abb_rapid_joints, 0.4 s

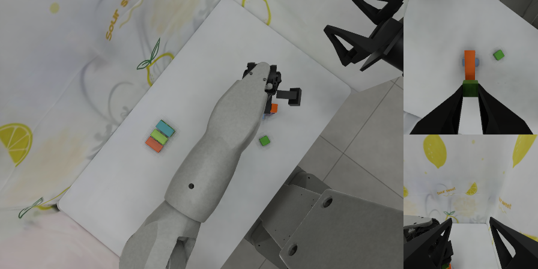R joints 37 -3 -29 154 -20 -35 12, 354 -328 437, 99 1 -11, 1 -100 0, 74. L joints 56 10 -89 -92 -20 22 81, 359 -207 133, -19 -10 -98, -50 87 1, 28. Camera 406 17 839, 4 -6 -100, -79 -61 0
T_ROB_R: MoveAbsJ [37.1,-2.8,-28.7,154.2,-20.1,-35.5,12.5], vmax, fine, tool0;
T_ROB_R: g_MoveTo 74.5;
T_ROB_L: MoveAbsJ [55.7,9.7,-89.5,-92.0,-20.0,21.7,81.4], vmax, fine, tool0;
T_ROB_L: g_MoveTo 27.8;

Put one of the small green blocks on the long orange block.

T_ROB_R: g_MoveTo 75.0;
T_ROB_L: MoveAbsJ [54.4,9.3,-90.2,-91.9,-21.2,22.6,79.5], vmax, fine, tool0;
T_ROB_L: g_MoveTo 0.0;
